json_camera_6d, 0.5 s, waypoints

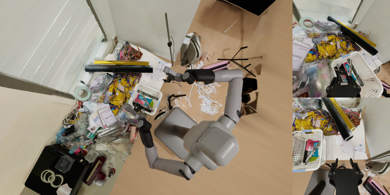R 167 -174 1263, -51 -14 85, 46 -88 13, 50. L -85 69 1247, -26 -48 84, 71 -68 -17, 25. Camera 1406, 0 -14 -99
{"right": {"position": [0.167, -0.174, 1.263], "rotation": [-0.727, -0.458, -0.511, 0.459, -0.878, 0.135], "gripper": 0.050}, "left": {"position": [-0.085, 0.069, 1.247], "rotation": [-0.654, -0.549, -0.521, 0.709, -0.684, -0.169], "gripper": 0.025}}

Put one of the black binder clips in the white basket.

{"right": {"position": [0.167, -0.174, 1.263], "rotation": [-0.727, -0.458, -0.511, 0.459, -0.878, 0.134], "gripper": 0.050}, "left": {"position": [0.041, 0.005, 1.263], "rotation": [-0.502, -0.723, -0.475, 0.860, -0.475, -0.185], "gripper": 0.000}}
